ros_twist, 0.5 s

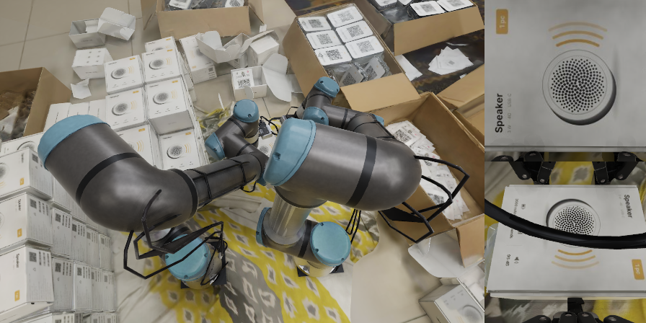R 412 -152 74, -10 36 -93, 97 26 0, 0. L 372 -8 61, 0 -2 -100, -97 -26 1, 56. Camera -111 41 973, 46 -2 -89, -9 -100 -2

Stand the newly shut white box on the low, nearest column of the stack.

right_twist: {linear: {x: -0.034, y: 0.051, z: 0.142}, angular: {x: -0.01, y: -0.01, z: -0.04}}
right_gripper: {position: 0.000}
left_twist: {linear: {x: -0.028, y: 0.051, z: 0.142}, angular: {x: 0.01, y: 0.00, z: -0.05}}
left_gripper: {position: 0.056}
